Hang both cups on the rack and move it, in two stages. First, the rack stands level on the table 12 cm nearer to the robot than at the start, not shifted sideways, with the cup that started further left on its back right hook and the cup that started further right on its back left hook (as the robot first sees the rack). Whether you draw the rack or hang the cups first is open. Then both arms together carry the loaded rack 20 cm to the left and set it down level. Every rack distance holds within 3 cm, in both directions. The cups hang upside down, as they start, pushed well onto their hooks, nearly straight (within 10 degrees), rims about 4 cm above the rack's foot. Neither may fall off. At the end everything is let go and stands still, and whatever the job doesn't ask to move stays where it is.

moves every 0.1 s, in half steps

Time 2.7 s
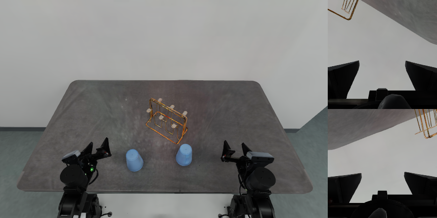C551 R571657333494510599407464498088 L428659335507512599413550500087

L521504500494504503500
L540508502487506506500
L555510501481506512500
L559510502478506515500
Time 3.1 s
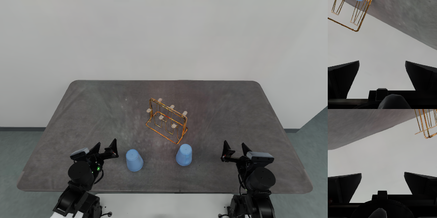C551 R571657333494510599407464498088 L439661335515522596411546503087

L547508502480502514500
L549510503481502512500
L560512504479504513500
L555510504480506511500
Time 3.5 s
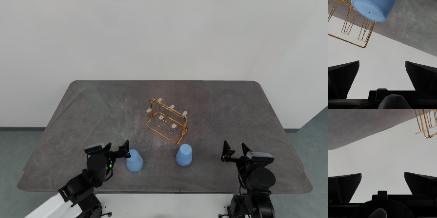C551 R571657333494510599407464498088 L451664335518537591407537503087

L556510502480506511500
L563512502479508513500
L561512503481506512500
L559512502479506513500
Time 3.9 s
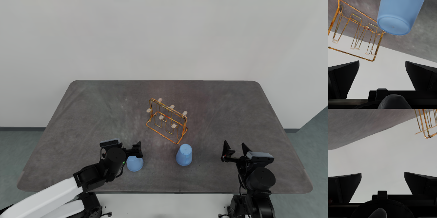C551 R571657333494510599407464498088 L463666335520550584405530505087

L563512502478508515500
L560514500480508511500
L561516498479510513500
L567514500476510514500
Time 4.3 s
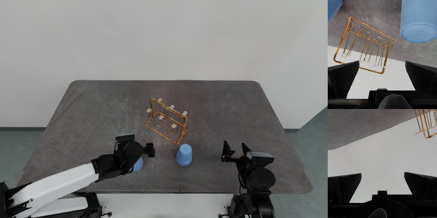C551 R571657333494510599407464498088 L474668335521562576403524507087

L563514499479510513500
L561516498479510513500
L565518499477510517500
L561514498479508513500
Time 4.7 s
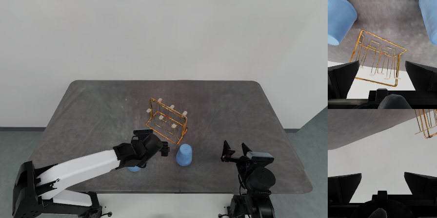C551 R571657333494510599407464498088 L489671335520575563402516512087

L558518496478510515500
L564518498475510516500
L558518496478510515500
L559518495477512517500
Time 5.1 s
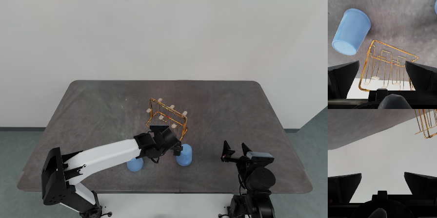C551 R571657333494510599407464498088 L501673335518585550402510517087

L562518497476512518500
L556520495478512518500
L547520495479510516500
L541518496482510515500
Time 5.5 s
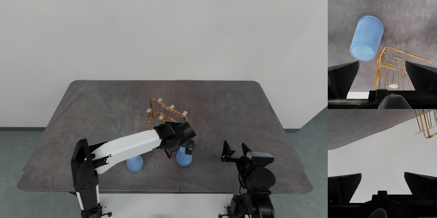C551 R571657333494510599407464498088 L512675335514591539403506521087

L537518496485508514500
L529516494486508513500
L519514495489506512500
L514512496491504511500
